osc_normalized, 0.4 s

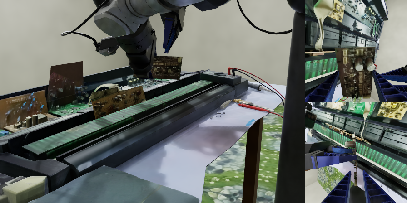R 367 -49 195, -2 59 -81, 27 -78 -57, 26. L 380 0 148, 28 -77 -57, 19 -54 82, 69. Camera -155 822 314, 53 -81 -26, -84 -54 0

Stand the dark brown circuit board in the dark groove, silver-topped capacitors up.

[0.002, 0.062, -0.087, 0.021, -0.003, 0.015, 0.50, -0.002, -0.003, -0.001, 0.000, 0.000, 0.000, -0.08]
